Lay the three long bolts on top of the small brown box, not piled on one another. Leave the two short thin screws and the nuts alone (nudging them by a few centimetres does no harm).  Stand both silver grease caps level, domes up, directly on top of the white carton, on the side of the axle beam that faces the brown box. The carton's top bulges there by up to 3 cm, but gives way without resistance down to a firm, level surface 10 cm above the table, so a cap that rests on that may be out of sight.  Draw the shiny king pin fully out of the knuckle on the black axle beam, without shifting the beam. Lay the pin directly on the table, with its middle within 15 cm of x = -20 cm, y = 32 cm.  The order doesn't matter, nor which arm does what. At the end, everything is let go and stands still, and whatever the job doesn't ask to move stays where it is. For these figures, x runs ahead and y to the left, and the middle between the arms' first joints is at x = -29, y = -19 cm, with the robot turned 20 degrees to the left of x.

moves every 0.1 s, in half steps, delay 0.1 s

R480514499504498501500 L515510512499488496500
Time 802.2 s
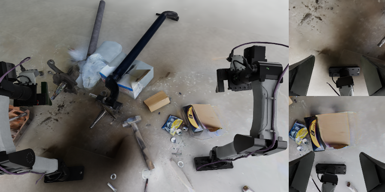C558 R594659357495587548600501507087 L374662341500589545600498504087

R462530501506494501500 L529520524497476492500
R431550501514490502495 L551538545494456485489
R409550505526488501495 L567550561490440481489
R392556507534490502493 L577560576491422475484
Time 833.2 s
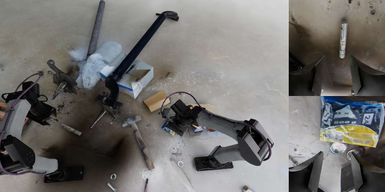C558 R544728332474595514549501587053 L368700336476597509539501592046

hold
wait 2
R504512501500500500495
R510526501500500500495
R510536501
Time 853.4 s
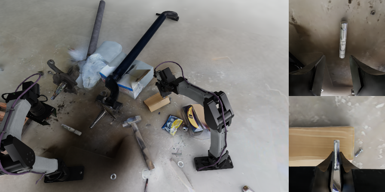C558 R523719390472584547586500551009 L368700336476597509539501592046

R502492498
R502492498
R502494498
R502494498
R502498496
R502502496
R502504496
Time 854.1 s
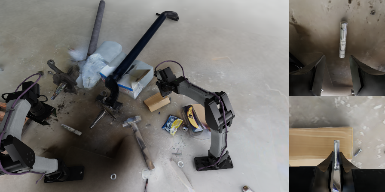C558 R523717390472583548586500551009 L368700336476597509539501592046

R502506496
R502506496
R496522501496498498492
R489538507496496498492
R487544510496494499492
R484552512496494499492
R485554508496494498492
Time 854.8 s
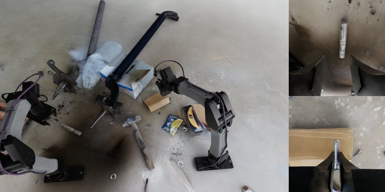C558 R522717391471582549586500551009 L368700336476597509539501592046

R489550505494496497492
R492544503494496497492
R494542501494496497492
R494542499492498497518
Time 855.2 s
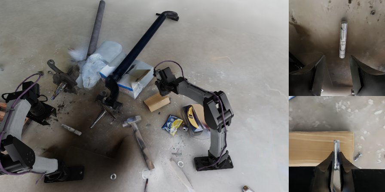C558 R522718392470581550585500552009 L368700336476597509539501592046

R496544498493498495518
R497538496493498495515
R499524496494498497500
R496508498
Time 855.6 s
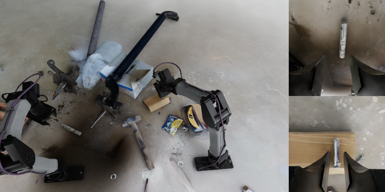C558 R522723392471583547585500553026 L368700336476597509539501592046

hold
hold
hold
R500472502
R500444502
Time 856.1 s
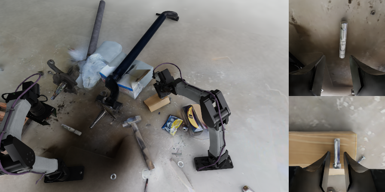C558 R521724392471583547585500553026 L368700336477597509539501592046

R492418471500498500500
R488406434498494498500
R479422376496490498500
R464428338498488500500
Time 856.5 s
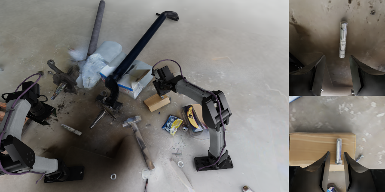C558 R519716391469582547584500555026 L368700336477597509539501592046

R461454314498488500500
R467482316498492498500
R473500327501498496500
R474504339502500496500
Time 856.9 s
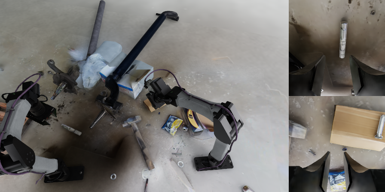C558 R509710362461583541575502567026 L368700336477597509539501592046

R471496347508502501500
R466492353509504505500
R466490357511504507500
R463490360511504509500
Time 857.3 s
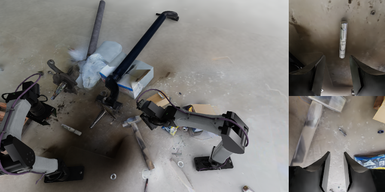C558 R501713333460584536567500574026 L368700336476597509539501592046

R465494361509506509500
R467494363509506509500
R467496363509506509500
R467504365509506507500
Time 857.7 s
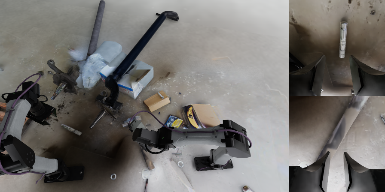C558 R493714306455583533560501580026 L368700336477597509539501592046

R463508366509506505504
R459508366509506505500
R460504368509506505500
R464506368510506503500
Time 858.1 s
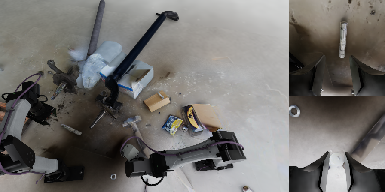C558 R484717279449581530553502585029 L368700336477597509539501592046

R468510371510506501500
R470512371510504499500
R475516378512504500500
R477520382512502498500
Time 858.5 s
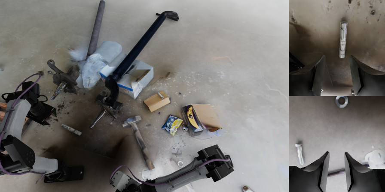C558 R474719252445579526548504588029 L368700336477597509539501592046

R484524403514504498500
R488528420515504496500
R502534456517506496500
R506538481515508496500
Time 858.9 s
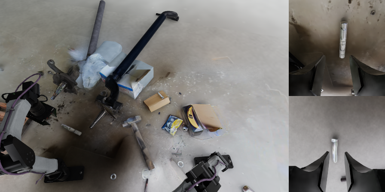C558 R467723231442579522543506590029 L368700336477597509539501592046

R515528508515510496500
R514512518514510498500
R512498520514510500500
R512494520514508500500
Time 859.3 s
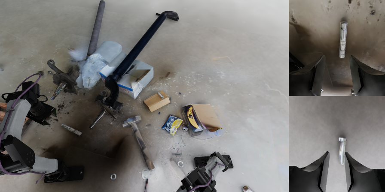C558 R467728228444579523543504590029 L368700336477597509539501592046

R512494520512508500500
R516500520512508498500
R514500518512506498500
R510500513508504499500
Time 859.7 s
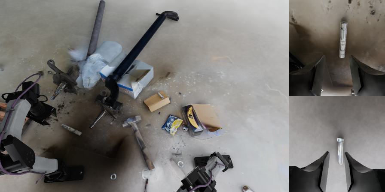C558 R467728229444579526545502589029 L368700336477597509539501592046

R507500507506502501500
R503502504
R502502502
R502502502
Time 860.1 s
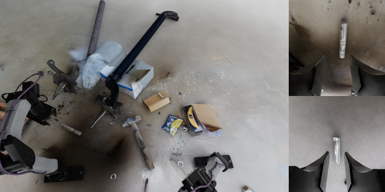C558 R468727230444577530546499589029 L368700336477597509539501592046

R502504502
R502504500
R502504500
R502504500
R502504500
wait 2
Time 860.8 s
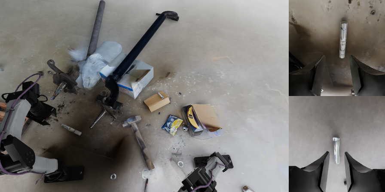C558 R468728230444577530546499589029 L368700336477597509539501592046

hold
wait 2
R498516500
R496532499498496498500
R494538497498494500500
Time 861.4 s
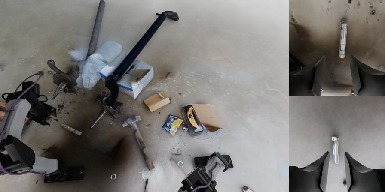C558 R469729231445578531546498589029 L368700336477597509539501592046

R487538492496494501500
R483526490496494503500
R481516490496496503500
R485508490496496503500
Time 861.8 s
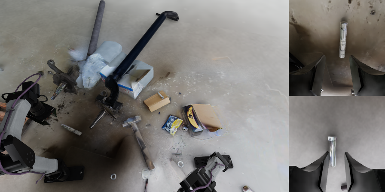C558 R470733231446578531545496589029 L368700336477597509539501592046

R487506490496496503500
R487506492496496501500
R487506492496496501500
R489504493
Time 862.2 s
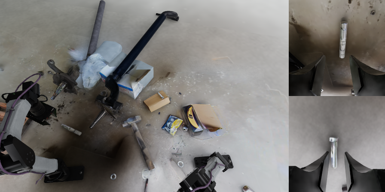C558 R469734231445578530545497589029 L368700336477597509539501592046

R491502495
R495500495
R497500496
R499500496
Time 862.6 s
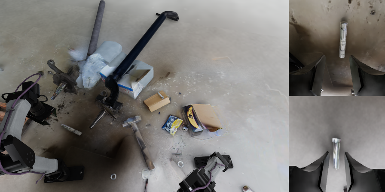C558 R468734230444578529543498590029 L368700336477597509539501592046

hold
hold
R498500498498500500471
R498500498498500500471
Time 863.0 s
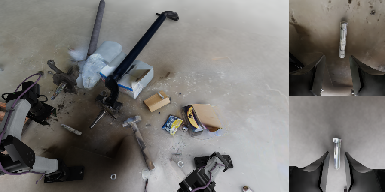C558 R468734229444578528543498590022 L368700336477597509539501592046

R500498500500502500485
R502498502502502500489
R502498502502502500489
R501498504502502500489
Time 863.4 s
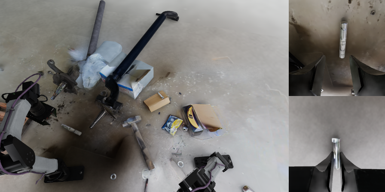C558 R468734229444578527543499590011 L368700336477597509539501592046

R501498504
R501498504
R501498504
R501498504
R501498504
R499498504
R499498504
R499498504
hold
R499472504
R499444504
R509418539500504500490
R523400575500508500490
R540404626498512498490
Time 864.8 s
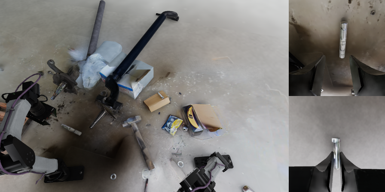C558 R468731230445578528544498590011 L368700336477597509539501592046

R548402659498516502490
R551418670496516503490
R550440662494512503490
R546458649491510505490
